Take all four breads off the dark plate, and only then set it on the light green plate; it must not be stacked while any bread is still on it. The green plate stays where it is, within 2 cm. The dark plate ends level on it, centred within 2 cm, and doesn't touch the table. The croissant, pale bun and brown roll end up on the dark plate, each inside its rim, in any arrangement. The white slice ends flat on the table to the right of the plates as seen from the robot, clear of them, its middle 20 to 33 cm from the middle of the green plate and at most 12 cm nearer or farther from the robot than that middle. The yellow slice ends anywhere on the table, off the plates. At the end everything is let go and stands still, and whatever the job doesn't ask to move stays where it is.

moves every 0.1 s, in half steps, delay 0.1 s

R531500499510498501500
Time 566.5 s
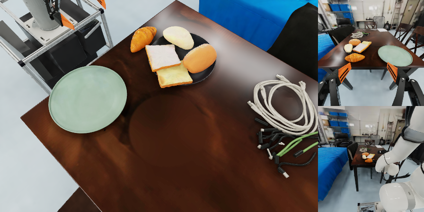C563 R440630400573531439435500424142

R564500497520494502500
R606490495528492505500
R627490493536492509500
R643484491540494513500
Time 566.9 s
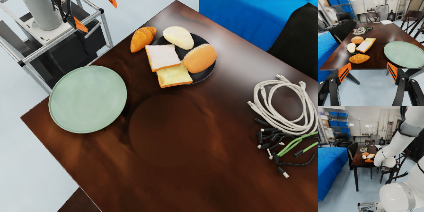C563 R454632401573544448438512422142

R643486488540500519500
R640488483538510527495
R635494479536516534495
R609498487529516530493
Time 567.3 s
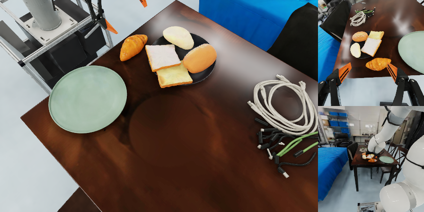C563 R483633399557574466430523433138

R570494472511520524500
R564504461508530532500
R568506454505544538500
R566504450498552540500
